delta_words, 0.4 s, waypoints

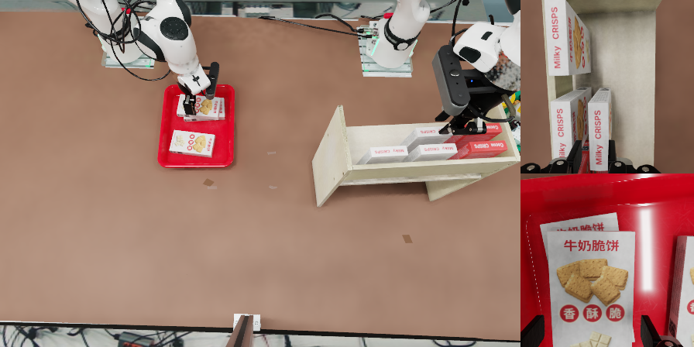R -227 981 596, -3 100 -2, -10 -2 -99, 89. L 398 598 315, -2 100 -4, -3 4 100, 29. Camera 1045, 0 95 32, 100 -1 0

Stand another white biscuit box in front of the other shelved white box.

R right 10 down 18 tipaway 1 tipright 1 open 1 L right 1 up 15 tipaway 1
